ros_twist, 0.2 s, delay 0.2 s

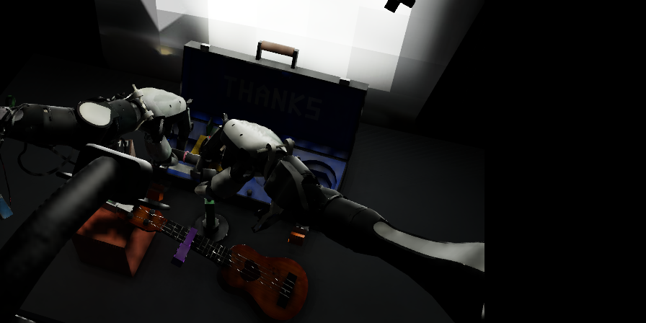R 410 48 159, -32 92 -23, 94 33 0, 29, tips -48 -98 66, -48 -43 71, -30 -74 2, -42 -74 -12, -52 -71 -29. L 505 139 75, -6 -43 -90, 100 -4 -5, 16, tips 12 -90 76, 12 -47 77, 18 -73 14, 36 -72 6, 55 -70 -2. Camera -148 -204 938, 60 20 -77, 31 -95 0

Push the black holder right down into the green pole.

right_twist: {linear: {x: -0.002, y: -0.103, z: 0.016}, angular: {x: 0.00, y: 0.00, z: 0.06}}
right_gripper: {position: 0.012}
right_thumb: {thumb_x: 0.000, thumb_y: 0.000, thumb_z: 0.000}
right_index: {index_x: 0.000, index_y: 0.000, index_z: 0.000}
right_middle: {middle_x: 0.000, middle_y: 0.000, middle_z: 0.000}
right_ring: {ring_x: 0.000, ring_y: 0.000, ring_z: 0.000}
right_little: {little_x: 0.000, little_y: 0.000, little_z: 0.000}
left_twist: {linear: {x: -0.006, y: 0.002, z: -0.039}, angular: {x: -0.01, y: 0.00, z: -0.05}}
left_gripper: {position: 0.000}
left_thumb: {thumb_x: 0.000, thumb_y: 0.000, thumb_z: 0.000}
left_index: {index_x: 0.000, index_y: 0.000, index_z: 0.000}
left_middle: {middle_x: 0.000, middle_y: 0.000, middle_z: 0.000}
left_ring: {ring_x: 0.000, ring_y: 0.000, ring_z: 0.000}
left_little: {little_x: 0.000, little_y: 0.000, little_z: 0.000}
